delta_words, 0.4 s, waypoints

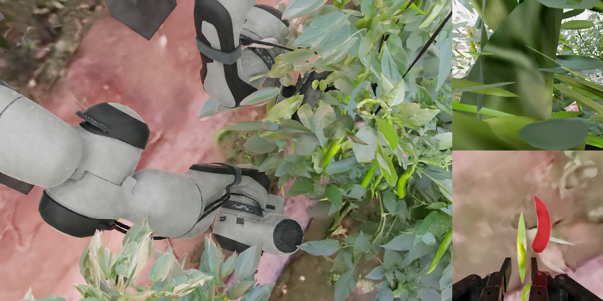R 41 1465 138, -24 96 14, 81 12 58, 28. L 294 941 254, 84 -11 -53, -45 41 -79, 9. Camera 1431, 0 97 23, 100 0 0

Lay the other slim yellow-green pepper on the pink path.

R right 1 down 1 near 1 tipaway 0 close 28 L right 7 away 2 cw 1 tipleft 1 close 9
